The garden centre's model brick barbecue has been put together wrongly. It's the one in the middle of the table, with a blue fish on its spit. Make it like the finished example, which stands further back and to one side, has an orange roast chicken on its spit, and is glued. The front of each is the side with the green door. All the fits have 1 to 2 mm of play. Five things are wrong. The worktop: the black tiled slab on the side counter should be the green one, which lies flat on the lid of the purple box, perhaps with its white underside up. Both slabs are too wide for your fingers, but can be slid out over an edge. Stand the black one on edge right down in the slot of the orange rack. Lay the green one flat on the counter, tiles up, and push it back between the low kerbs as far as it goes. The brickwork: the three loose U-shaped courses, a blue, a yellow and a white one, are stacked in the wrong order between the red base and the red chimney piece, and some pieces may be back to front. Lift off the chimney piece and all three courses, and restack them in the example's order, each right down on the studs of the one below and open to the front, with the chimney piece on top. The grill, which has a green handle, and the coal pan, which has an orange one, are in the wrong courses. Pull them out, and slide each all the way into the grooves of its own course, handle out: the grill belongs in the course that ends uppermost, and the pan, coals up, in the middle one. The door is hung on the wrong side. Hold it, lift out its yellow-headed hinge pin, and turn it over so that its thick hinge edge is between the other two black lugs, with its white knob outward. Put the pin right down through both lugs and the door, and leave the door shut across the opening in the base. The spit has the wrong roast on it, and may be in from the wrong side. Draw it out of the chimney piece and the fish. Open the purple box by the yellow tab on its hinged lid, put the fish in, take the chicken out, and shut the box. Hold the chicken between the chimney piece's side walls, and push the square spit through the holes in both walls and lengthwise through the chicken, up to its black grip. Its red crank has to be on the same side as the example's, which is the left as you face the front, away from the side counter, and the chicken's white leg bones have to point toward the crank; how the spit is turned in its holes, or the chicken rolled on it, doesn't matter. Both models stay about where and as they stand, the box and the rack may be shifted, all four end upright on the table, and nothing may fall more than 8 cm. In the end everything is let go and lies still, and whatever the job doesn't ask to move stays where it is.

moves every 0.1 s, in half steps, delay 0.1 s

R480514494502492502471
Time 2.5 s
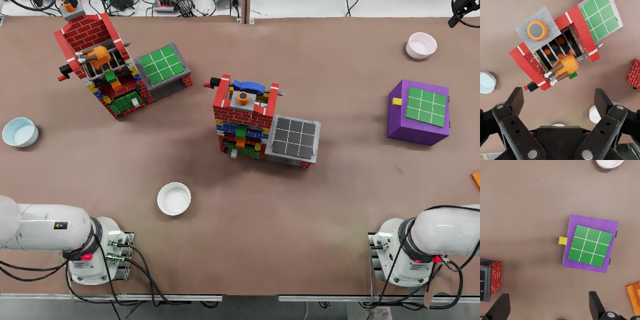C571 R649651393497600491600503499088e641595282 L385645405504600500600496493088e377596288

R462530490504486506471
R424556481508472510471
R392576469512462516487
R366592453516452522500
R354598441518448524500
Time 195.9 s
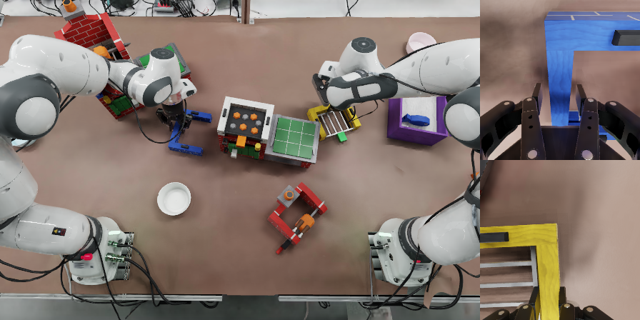C571 R592759396501600500469500595023e621613316 L439761371495596474598500479050e391614320

L498498498
L498498498
L498498498
L498498498
L498498498
L498498498
L498498498
L500474504
L500450510
L504424516
L506404518500498500500
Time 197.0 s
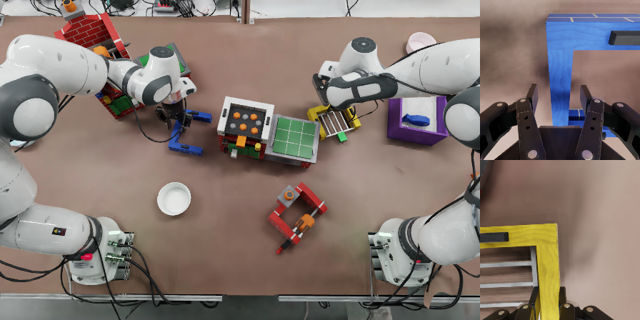C571 R592759396501600500469500595023e621613316 L439759372494597475598500478055e391612318

L516406514500490500500
L526416506500484498500
L546414496502466498500
L564410488506450498500
L588388483510430498500
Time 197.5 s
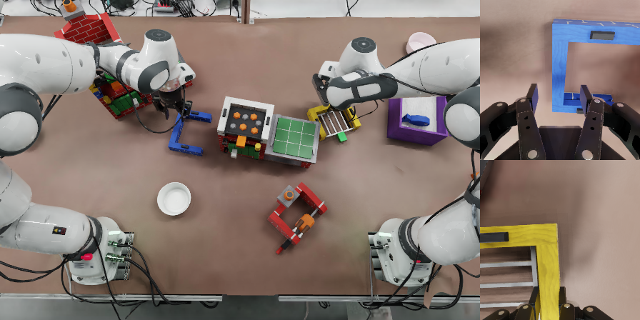C571 R592759396501600500469500595023e621613316 L443741375496598479599502489055e390606308

L604368481512418498500
L616356479512410500500
L622354481512408500500
L620376491506412498500
L616400499500418494500
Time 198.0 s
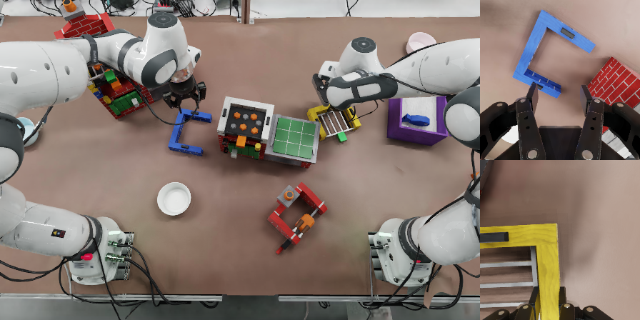C571 R592759396501600500469500595023e621613316 L460719374503599490593501536055e391600297

L626430509492416488500
L640450517486412484500
L652464517482412482500
L660478517480416482500
L648490515480428482500
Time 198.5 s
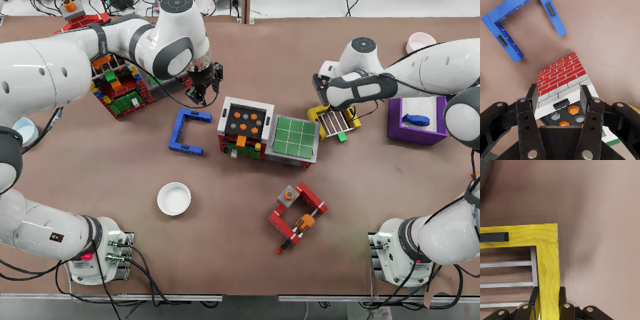C571 R592759396501600500469500595023e621613316 L482704375513599496557496582055e394600295

L636496515482438484500
L612500515484450484500
L596500513486460486500
L578502511488468488500
L566504512490474490500
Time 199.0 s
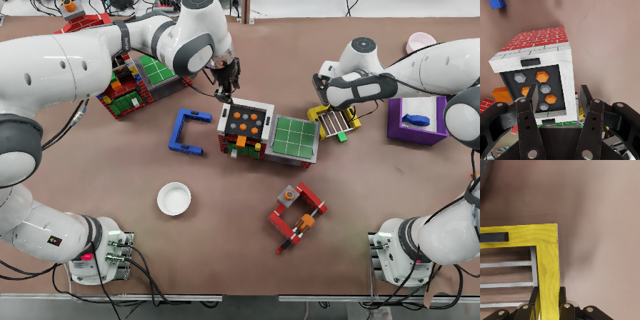C571 R592759396501600500469500595023e621613316 L498702375520598496533497594055e398604300

L560520508490478490500
L558538508492482492500
L554552506492486492500
L548560506492490494500
L542560508492492496500
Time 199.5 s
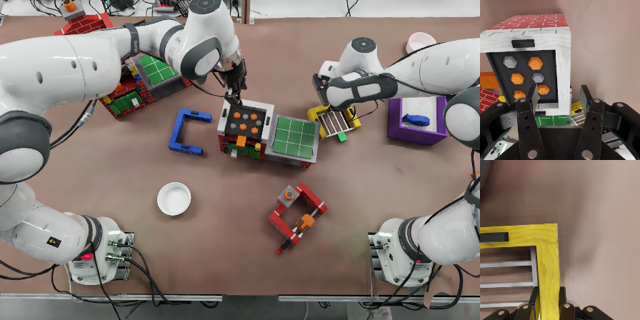C571 R592759396501600500469500595023e621613316 L504705375524597497524498597055e400605303

L536556508494492496500
L532550510496492498500
L530546510496494498500
L528544508496494498500
L526544510498494500500
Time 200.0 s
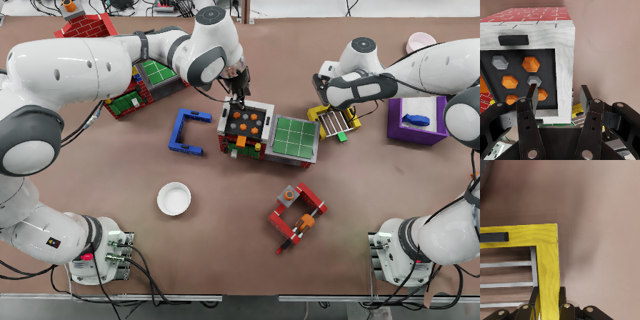C571 R592759396501600500469500595023e621613316 L507712375525597495523499597055e403608306

L524540510498494500500
L522536510498494500500
L520528512
L516522512
L516518514
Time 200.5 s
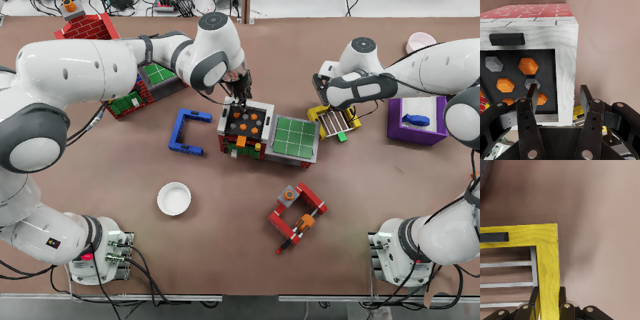C571 R592759396501600500469500595023e621613316 L508716374525597494523500597055e404609308

L516518512
L516518512
L516516512
L514512510
L510506508
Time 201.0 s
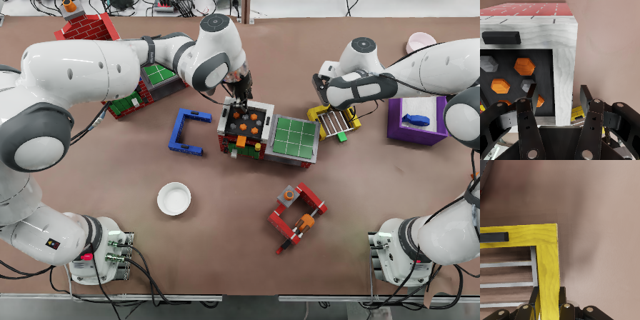C571 R592759396501600500469500595023e621613316 L509718375525597494521500598055e405610309

L504500506
hold
L496494498
L496496496
L494498494
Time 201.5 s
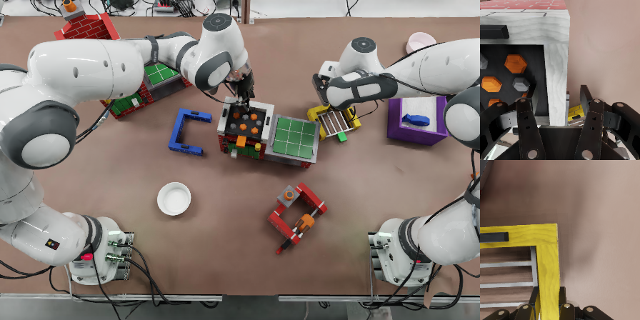C571 R592759396501600500469500595023e621613316 L511718376526596494521500598055e406612310

L494498494
L494498494
L494498494
L494498494
L494498494
L494498494500500502460
L494498494500500502460
L494498496500500500460
L496496496500500500461
L498498502502500500477
